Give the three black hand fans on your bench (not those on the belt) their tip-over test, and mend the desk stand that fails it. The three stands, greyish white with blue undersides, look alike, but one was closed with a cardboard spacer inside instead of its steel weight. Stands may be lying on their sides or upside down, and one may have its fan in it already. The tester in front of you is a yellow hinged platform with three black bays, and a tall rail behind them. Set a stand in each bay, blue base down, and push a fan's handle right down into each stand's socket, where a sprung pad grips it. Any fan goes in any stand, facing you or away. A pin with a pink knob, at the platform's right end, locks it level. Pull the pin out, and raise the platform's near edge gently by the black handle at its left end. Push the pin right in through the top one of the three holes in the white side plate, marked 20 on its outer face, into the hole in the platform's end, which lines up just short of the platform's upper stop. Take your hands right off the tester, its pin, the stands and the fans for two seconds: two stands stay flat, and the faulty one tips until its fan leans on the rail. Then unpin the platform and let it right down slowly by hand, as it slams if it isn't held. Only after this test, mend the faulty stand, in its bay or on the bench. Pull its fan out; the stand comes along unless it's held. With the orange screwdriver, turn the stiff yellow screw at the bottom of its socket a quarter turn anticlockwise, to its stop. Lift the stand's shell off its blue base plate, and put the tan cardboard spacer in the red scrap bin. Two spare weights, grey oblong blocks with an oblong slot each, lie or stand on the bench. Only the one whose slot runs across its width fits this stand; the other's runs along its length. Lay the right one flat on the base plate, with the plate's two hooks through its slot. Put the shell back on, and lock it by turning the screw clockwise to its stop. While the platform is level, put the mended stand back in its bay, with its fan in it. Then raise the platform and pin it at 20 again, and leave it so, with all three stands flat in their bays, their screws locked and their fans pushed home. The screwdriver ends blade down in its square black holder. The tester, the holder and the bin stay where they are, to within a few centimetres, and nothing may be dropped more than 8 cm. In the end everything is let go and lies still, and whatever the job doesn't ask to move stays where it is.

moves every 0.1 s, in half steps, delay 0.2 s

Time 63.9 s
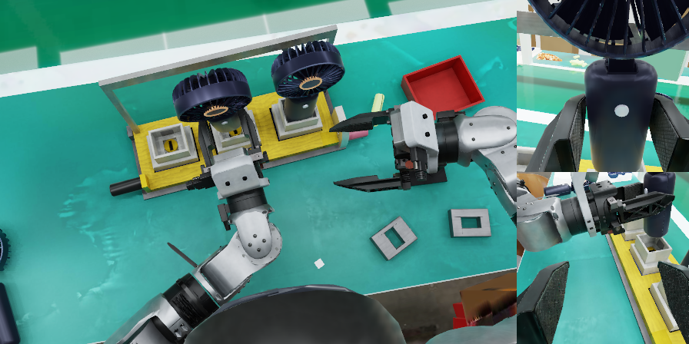C575 R524644294404528496497502600063e582624252 L489645313472487595596490526040e467649238

L519484496507506497490
L519484496505506497490
L519482496505506497490
L519482496505506497490
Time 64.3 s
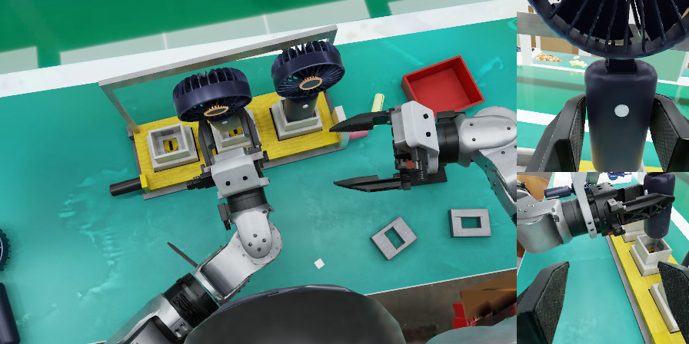C575 R524644294404527497497502600063e583624252 L489645313472487595596490526040e467649238

L519484496507506495490
L519484496507506495490
L519484496507506495490
L519484496505506497490
